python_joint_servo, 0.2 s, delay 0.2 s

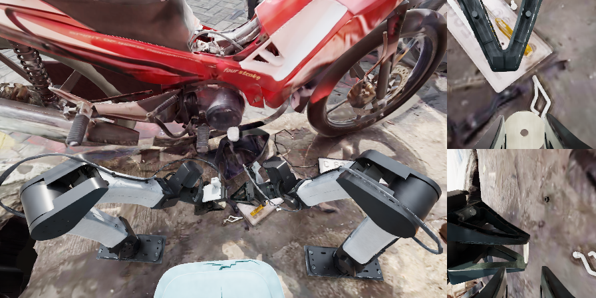R joints 44 101 29 31 -43 59, 172 -3 147, -8 87 -48, 4 -48 -88, 26. L joints -46 89 23 15 30 27, 156 49 128, 3 -74 -67, -100 -8 5, 29. Camera -80 -6 834, 55 7 -83, 7 -100 -4
right.servo_j([0.764, 1.769, 0.501, 0.548, -0.754, 1.035])
right.gripper.move(0.026)
left.servo_j([-0.805, 1.557, 0.404, 0.268, 0.522, 0.479])
left.gripper.move(0.029)

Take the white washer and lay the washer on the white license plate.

right.gripper.move(0.027)
left.servo_j([-0.806, 1.536, 0.406, 0.290, 0.494, 0.475])
left.gripper.move(0.000)
